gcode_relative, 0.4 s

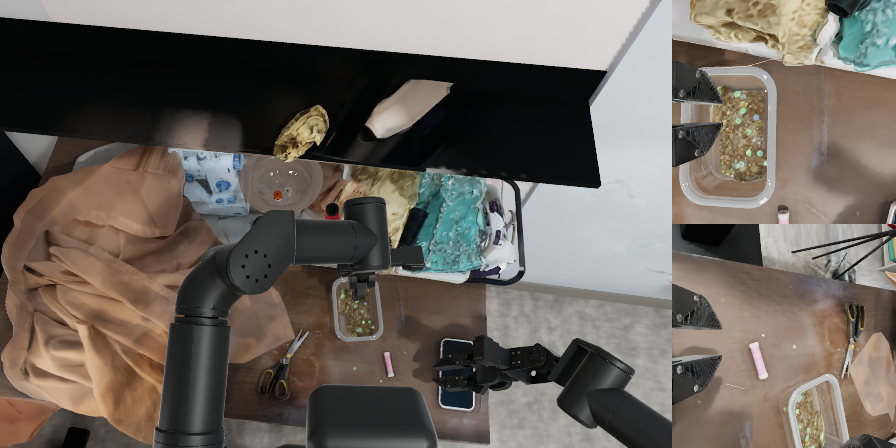R 283 -185 98, 0 67 -74, 100 -4 -4, 24. L 449 9 99, 2 0 -100, -98 -18 -2, 19. Camera -2 40 1281, 46 3 -89, 10 -99 2

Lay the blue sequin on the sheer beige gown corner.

T1 G91 G1 X-1.0 Y-5.9 Z1.4 A1.7 B-1.1 C3.0 S24.6
T2 G91 G1 X4.5 Y-8.4 Z-6.2 A0.5 B-0.2 C-0.4 S18.4
